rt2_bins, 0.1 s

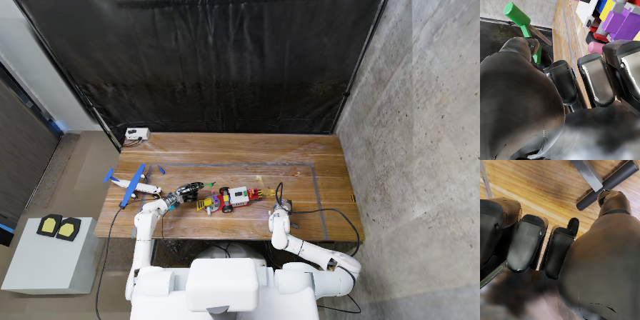R 406 -272 81, -7 -17 -98, -91 43 -1, 37, tips -30 -137 240, -28 -184 241, -7 -144 142, 13 -146 138, 32 -150 128. L 526 135 176, 10 -96 25, 56 -15 -82, 3, tips -26 162 225, -30 173 227, -12 152 144, 5 158 133, 24 162 123. Camera -106 -29 1373, 55 -2 -83, -2 -100 2

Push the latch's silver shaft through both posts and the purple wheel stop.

0 126 123 119 124 131 124 148 128 128 128 128 128 128 128 128 128 128 128 128 128 128 128 128 128 128 128 128 128 255 128 128 128 128 128 128 128 128 128 128 128 128 128 128 128
